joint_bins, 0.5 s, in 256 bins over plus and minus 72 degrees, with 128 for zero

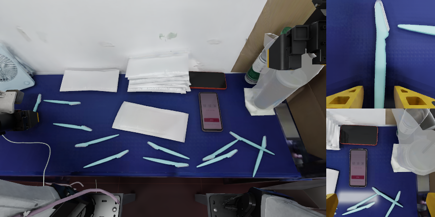R joints -12 78 98 -83 -6 -11, 283 -271 300, 47 1 -88, 2 -100 0, 94. L joints 53 106 56 -18 25 46, 285 495 13, 54 3 -84, 4 -100 0, 30. Camera 52 -1 541, 45 1 -89, 0 -100 -1

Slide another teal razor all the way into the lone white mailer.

128 128 128 128 128 128 255 128 128 127 130 128 128 44
